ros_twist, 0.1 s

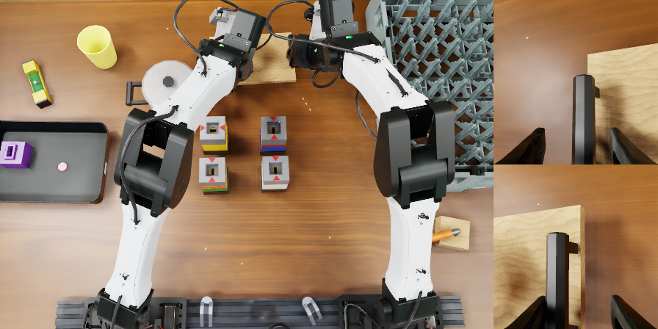R 561 -95 63, 47 35 -81, 4 -92 -38, 43. L 557 104 72, 59 34 -73, 5 -92 -39, 43. Camera 33 24 898, 30 0 -95, -1 -100 -1

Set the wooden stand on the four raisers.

right_twist: {linear: {x: 0.000, y: 0.000, z: 0.000}, angular: {x: 0.00, y: 0.03, z: 0.03}}
right_gripper: {position: 0.044}
left_twist: {linear: {x: 0.004, y: 0.002, z: -0.003}, angular: {x: -0.01, y: -0.04, z: 0.01}}
left_gripper: {position: 0.044}
